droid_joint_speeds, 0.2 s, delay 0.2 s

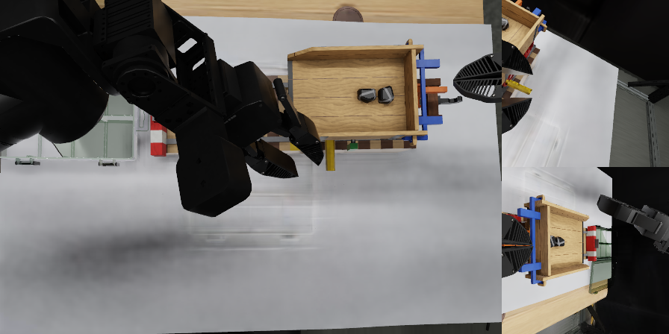R joints -61 -76 74 -81 -54 -13 78, 429 -309 206, -1 86 -50, 100 1 0, 0. L joints -63 30 -70 -98 8 -14 -68, 338 -107 199, -33 -68 -66, -42 73 -54, 27. Camera 295 -1 699, 7 -10 -99, -1 -100 9

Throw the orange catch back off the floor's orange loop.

[0.00, 0.00, 0.00, 0.00, 0.00, 0.00, 0.00, 1.00, -0.03, 0.04, -0.15, -0.41, -0.73, 0.17, 0.19, 0.71]
